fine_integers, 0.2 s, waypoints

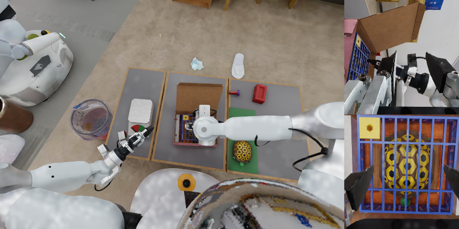R 403 -19 343, 33 3 -94, 11 -99 1, 84. L 326 203 452, 76 -64 0, 0 1 100, 37. Camera 129 67 1183, 36 6 -93, 14 -99 -1
40258,-1873,34316,-30788,-1794,-5299,8433,32607,20283,45213,14575,6807,6767,3654

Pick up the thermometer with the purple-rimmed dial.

41338,-3567,36526,-30546,-3133,-5658,8476,32547,20170,45174,14580,6793,6778,3524
